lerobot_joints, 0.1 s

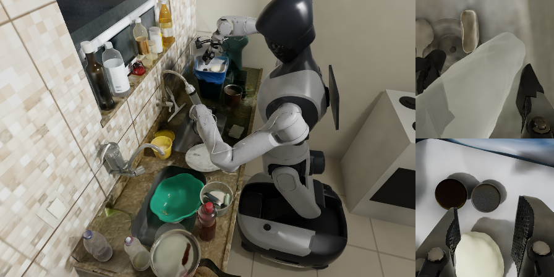R joints 66 -28 -62 -82 22 -18 60, 503 -436 366, 40 19 -90, 41 -91 0, 41. L joints 29 -72 -23 -85 36 -44 -65, 382 -39 129, -7 -44 -90, -98 19 -2, 49. Camera 136 983 1129, 17 -69 -71, -97 -25 1
{"right_j1.pos": 66.2, "right_j2.pos": -28.4, "right_j3.pos": -62.0, "right_j4.pos": -81.5, "right_j5.pos": 22.3, "right_j6.pos": -17.9, "right_j7.pos": 59.7, "right_grip.pos": 34, "left_j1.pos": 29.3, "left_j2.pos": -71.6, "left_j3.pos": -22.6, "left_j4.pos": -84.6, "left_j5.pos": 36.1, "left_j6.pos": -44.5, "left_j7.pos": -65.3, "left_grip.pos": 41}

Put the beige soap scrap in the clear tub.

{"right_j1.pos": 68.2, "right_j2.pos": -28.4, "right_j3.pos": -61.4, "right_j4.pos": -81.1, "right_j5.pos": 23.0, "right_j6.pos": -18.2, "right_j7.pos": 61.2, "right_grip.pos": 35, "left_j1.pos": 27.7, "left_j2.pos": -73.7, "left_j3.pos": -20.1, "left_j4.pos": -81.0, "left_j5.pos": 37.6, "left_j6.pos": -45.6, "left_j7.pos": -63.2, "left_grip.pos": 42}
